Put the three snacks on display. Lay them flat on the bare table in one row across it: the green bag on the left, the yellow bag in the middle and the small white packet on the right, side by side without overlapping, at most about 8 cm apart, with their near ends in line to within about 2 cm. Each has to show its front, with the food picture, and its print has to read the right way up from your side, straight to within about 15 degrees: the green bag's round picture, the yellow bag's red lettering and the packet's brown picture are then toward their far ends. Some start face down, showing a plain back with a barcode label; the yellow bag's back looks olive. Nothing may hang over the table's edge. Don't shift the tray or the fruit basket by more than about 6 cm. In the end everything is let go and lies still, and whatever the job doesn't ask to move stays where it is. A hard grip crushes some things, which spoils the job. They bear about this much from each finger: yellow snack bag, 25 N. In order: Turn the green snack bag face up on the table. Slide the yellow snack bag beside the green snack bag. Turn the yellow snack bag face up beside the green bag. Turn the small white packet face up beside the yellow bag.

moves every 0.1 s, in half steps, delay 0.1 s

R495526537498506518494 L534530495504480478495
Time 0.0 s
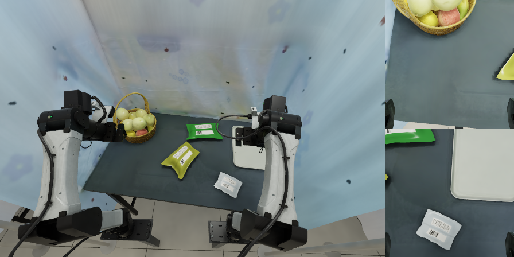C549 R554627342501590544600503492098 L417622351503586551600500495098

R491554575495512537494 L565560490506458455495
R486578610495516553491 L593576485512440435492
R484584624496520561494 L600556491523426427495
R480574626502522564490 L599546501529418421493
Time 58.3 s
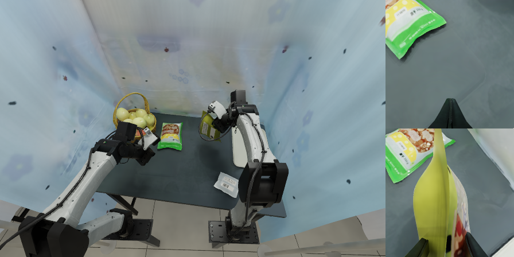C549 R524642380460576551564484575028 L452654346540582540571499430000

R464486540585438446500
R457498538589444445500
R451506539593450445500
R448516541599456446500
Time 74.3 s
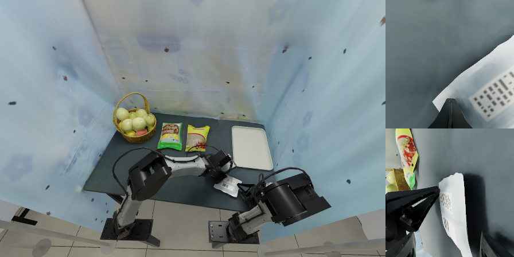C549 R552689317443543570526590466056 L536696338543588520542500409000

R473506537513504509500 L494508497
R474504539515506513500 L494508497
R478502540517506512500 L494508497
R487502531515506509494 L494508497
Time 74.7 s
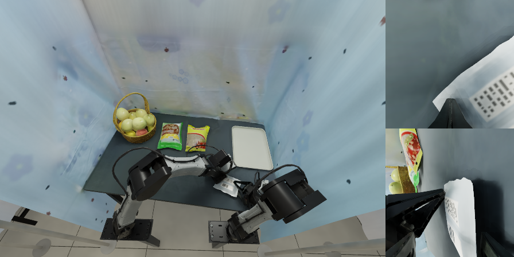C549 R548690321440538571522593469056 L536696338543588520542500409000

R494502519513506505494 L494508497
R499502512508508503487 L494508497
R497500508508506503487 L496508496
R495498509506506503487 L496508496
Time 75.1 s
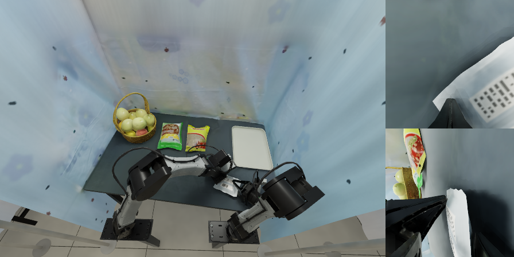C549 R548691323440535572521594472043 L535696338543588520542500409000

R495496507507504505487 L496508496
R493496507507504505487 L496508498
R493494507507504505487 L496508498
R493492507506504503487 L496508498
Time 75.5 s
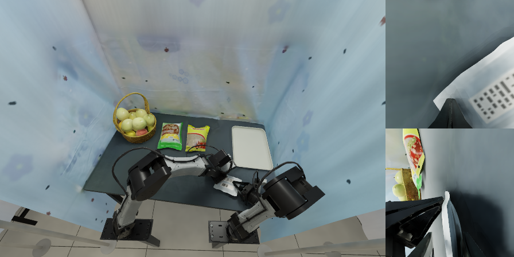C549 R548691324441535573521594472023 L535696338543588521542500409000

R494492505504502504488 L496508496
R496494502504502502491 L496510496
R498496502502500502493 L498510496
R498494502502502502494 L498510496
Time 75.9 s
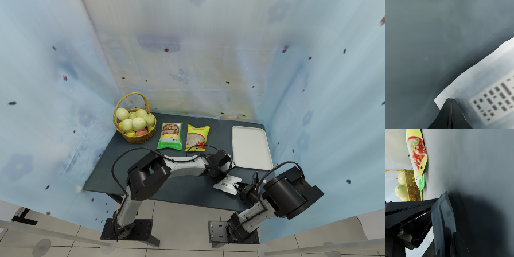C549 R547691324441533574520594474009 L535695338543588521543501410000

R498494502502502502495 L498512496
R498494502502502502495 L498512496
R500494502500502502495 L500512496
R500494502500502502504 L500512496
